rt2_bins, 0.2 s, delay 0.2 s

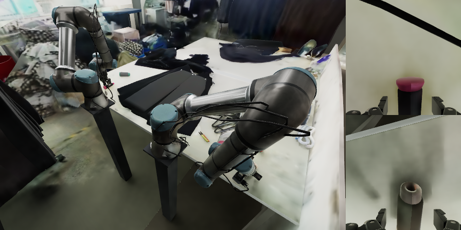R 261 -689 28, 58 -15 -80, 25 97 0, 69. L 331 746 28, 0 0 -100, -11 99 0, 65. Camera -368 -633 847, 60 46 -66, 61 -79 -1

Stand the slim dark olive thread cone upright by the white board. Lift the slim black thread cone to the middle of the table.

0 128 128 128 128 128 128 174 128 128 128 128 128 128 184
